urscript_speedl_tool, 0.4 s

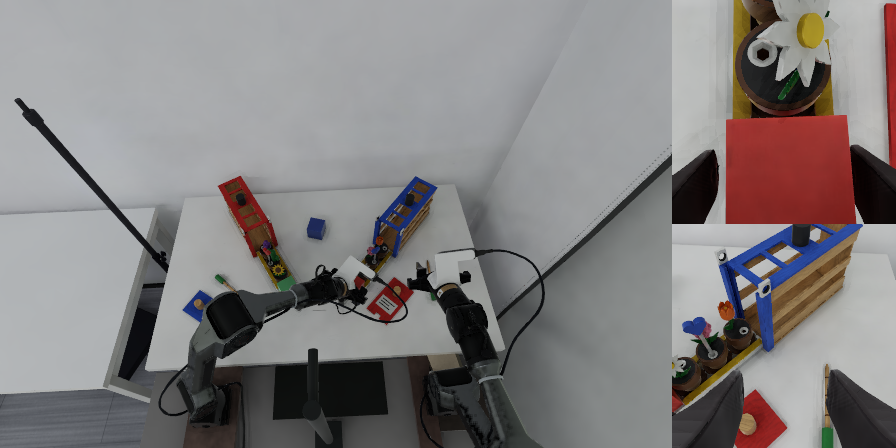R 217 806 411, -10 57 82, 99 0 12, 45. L 27 995 446, 32 85 42, 79 1 -62, 69. Camera 1032, -2 83 56, 100 2 0

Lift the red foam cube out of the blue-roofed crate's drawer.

speedl(in_tool([0.000, 0.000, 0.000, 0.00, 0.00, 0.00]), a=5) # right
rq_move(127) # right
speedl(in_tool([0.000, -0.002, 0.000, 0.00, 0.00, 0.00]), a=5) # left
rq_move(55) # left
